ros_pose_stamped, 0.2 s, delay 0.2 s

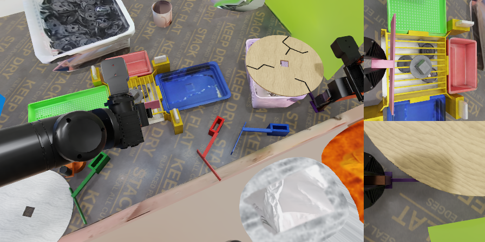R 389 -536 29, 21 -2 -98, -10 -100 0, 14. L 505 40 106, 50 -6 -87, -11 -99 1, 12. Camera 169 21 705, 41 -15 -90, -34 -94 0
right_pose: {position: {x: 0.3893, y: -0.5358, z: 0.0292}, orientation: {x: 0.993, y: -0.047, z: 0.104, w: 0.006}}
right_gripper: {position: 0.0138}
left_pose: {position: {x: 0.5054, y: 0.0399, z: 0.1058}, orientation: {x: 0.965, y: -0.052, z: 0.258, w: 0.017}}
left_gripper: {position: 0.0121}

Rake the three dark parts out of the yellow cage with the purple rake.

right_pose: {position: {x: 0.3890, y: -0.5364, z: 0.0292}, orientation: {x: 0.994, y: -0.047, z: 0.103, w: 0.007}}
right_gripper: {position: 0.0000}
left_pose: {position: {x: 0.5605, y: 0.1338, z: 0.1228}, orientation: {x: 0.943, y: -0.213, z: 0.250, w: 0.055}}
left_gripper: {position: 0.0000}
